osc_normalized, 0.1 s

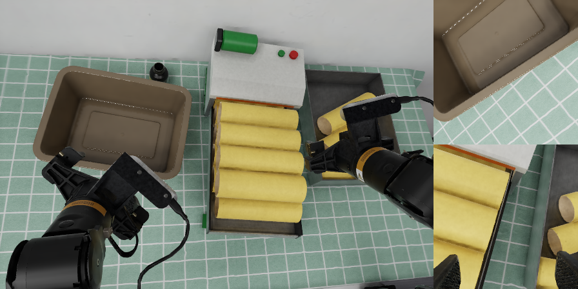R 322 -101 240, 54 -4 -84, 18 -97 16, 64. L 266 289 234, 53 -1 -85, -61 -70 -37, 99. Camera 156 206 733, 31 -19 -93, -7 -98 17

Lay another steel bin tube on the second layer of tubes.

[0.042, -0.056, -0.033, 0.010, -0.001, -0.114, -0.26, 0.000, 0.000, 0.000, 0.000, 0.000, 0.000, -1.00]
